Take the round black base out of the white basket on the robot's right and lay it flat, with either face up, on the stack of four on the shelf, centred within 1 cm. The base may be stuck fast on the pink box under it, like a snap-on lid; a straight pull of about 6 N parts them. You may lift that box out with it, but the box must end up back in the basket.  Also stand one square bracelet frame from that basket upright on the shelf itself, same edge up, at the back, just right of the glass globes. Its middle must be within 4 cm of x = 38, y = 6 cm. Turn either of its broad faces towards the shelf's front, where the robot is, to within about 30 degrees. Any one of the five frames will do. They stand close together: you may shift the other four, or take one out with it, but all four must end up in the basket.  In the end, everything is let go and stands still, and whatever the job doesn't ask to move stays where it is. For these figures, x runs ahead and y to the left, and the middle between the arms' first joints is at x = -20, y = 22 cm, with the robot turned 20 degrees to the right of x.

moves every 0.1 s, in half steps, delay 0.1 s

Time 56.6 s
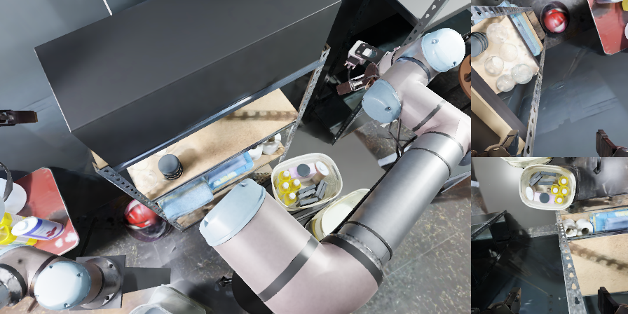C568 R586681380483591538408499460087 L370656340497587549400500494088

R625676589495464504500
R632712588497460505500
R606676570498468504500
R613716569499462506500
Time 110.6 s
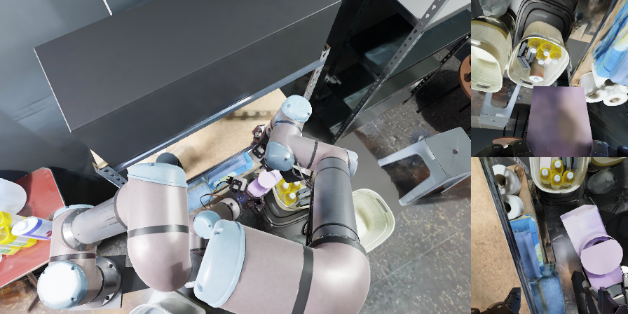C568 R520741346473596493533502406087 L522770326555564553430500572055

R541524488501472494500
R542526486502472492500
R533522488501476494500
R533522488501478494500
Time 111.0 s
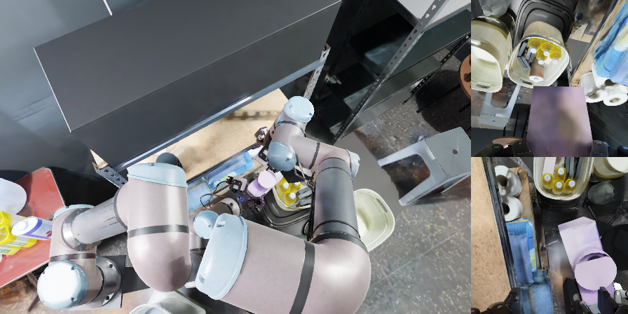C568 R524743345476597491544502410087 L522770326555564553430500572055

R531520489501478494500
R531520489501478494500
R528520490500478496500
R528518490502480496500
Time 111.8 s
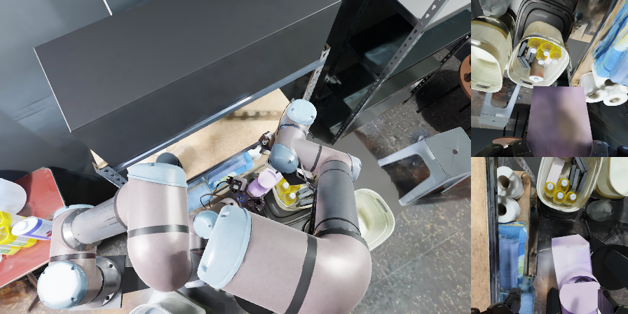C568 R531746343482598489557502418087 L522770326555564553430500572055

R517512493499488497500
R515512492499488497500
R514512494501490498500
R513510493501490498500
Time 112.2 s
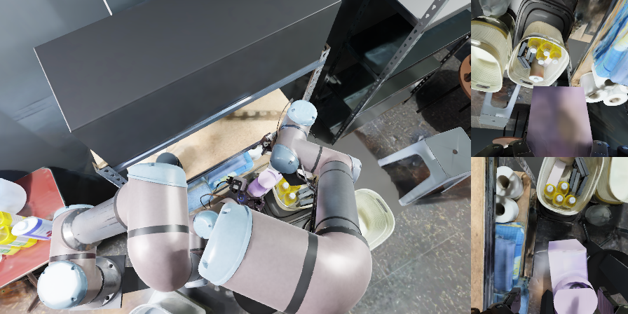C568 R533748343484598489562501421087 L522770326555564553430500572055

R512510495501492498500
R512510495501492498500
R510508494499494497500
R509508496499494497500
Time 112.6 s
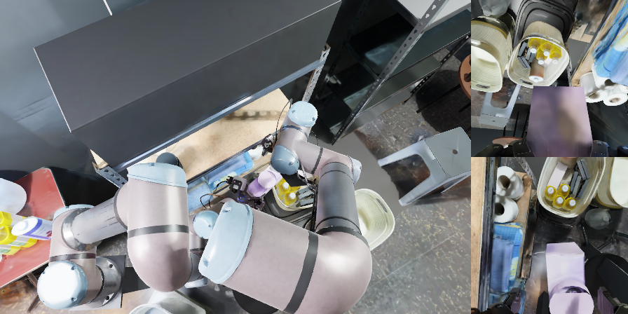C568 R534748342485598489564501423087 L522770326555564553430500572055

R509508496
R509508496500494500500
R507508495
R507508495500494500500
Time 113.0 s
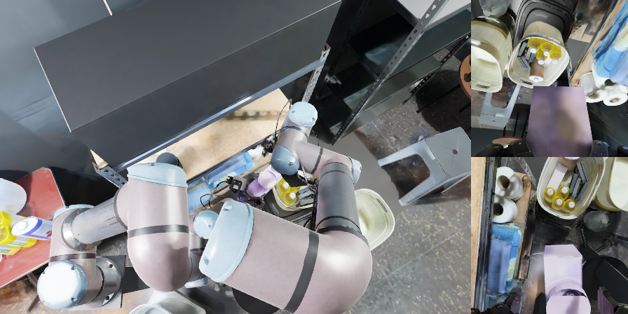C568 R535749342486598488566500425087 L522770326555564553430500572055

R507508495
R507508495499494497500
R507508495
R507508495499494497500
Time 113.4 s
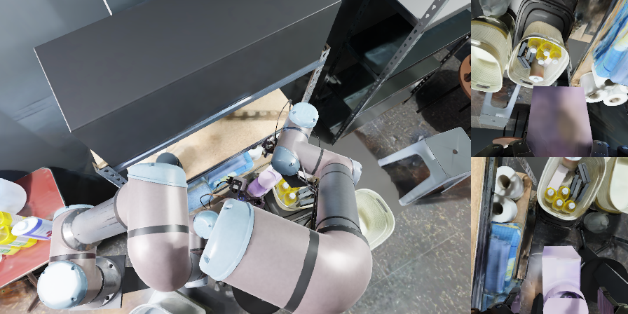C568 R536749342486598488567501426087 L522770326555564553430500572055

R506508497
R504506497
R504506497
R502504496
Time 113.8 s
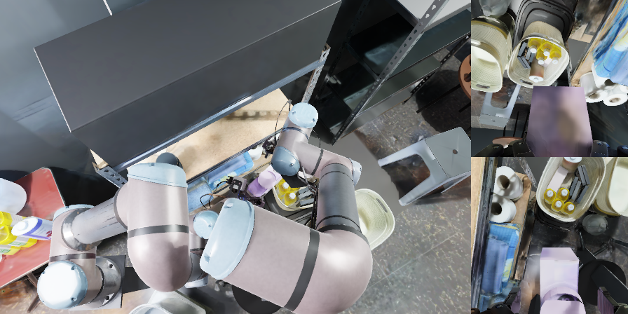C568 R537750341488599488569500428087 L522770326555564553430500572055

R501504498
R501504498
hold
hold
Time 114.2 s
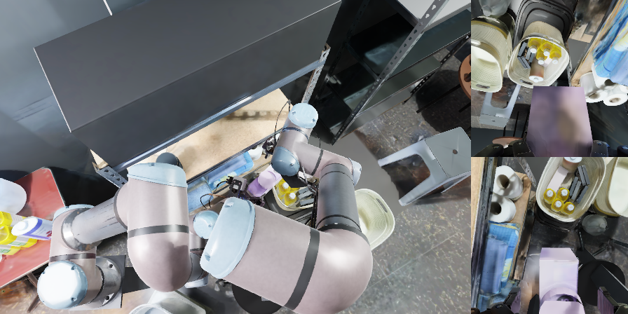C568 R537750341488599488569500428087 L522770326555564553430500572055

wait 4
R498510499
R497522496
R496530495
R495536493
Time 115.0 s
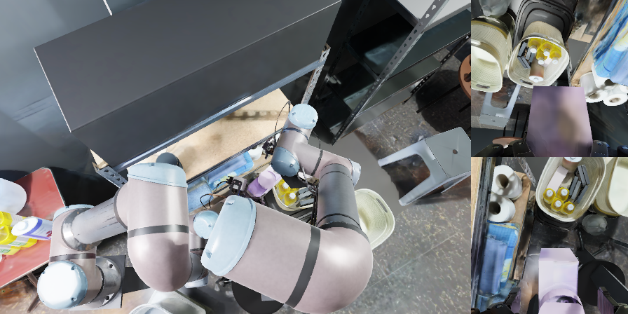C568 R537752341488598488569500428087 L522770326555564553430500572055

R495536493
R494534494500502500500
R496532495
R496528495
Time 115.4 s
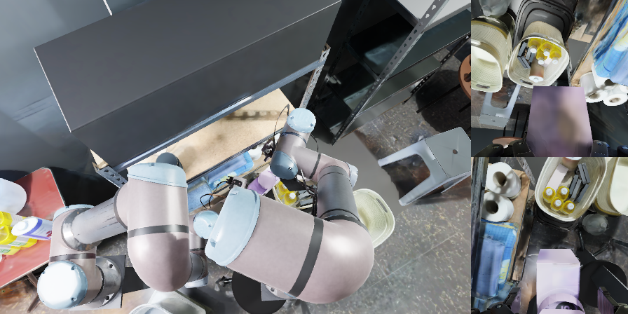C568 R537756340488598488569500428087 L522770326555564553430500572055

R496526495
R496524495
R496522498
R496520498
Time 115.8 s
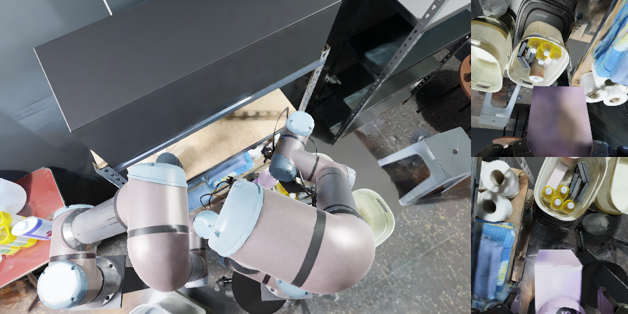C568 R536759340488598488568499427087 L522770326555564553430500572055

R496516498
R496516498
R496514498
R496512498
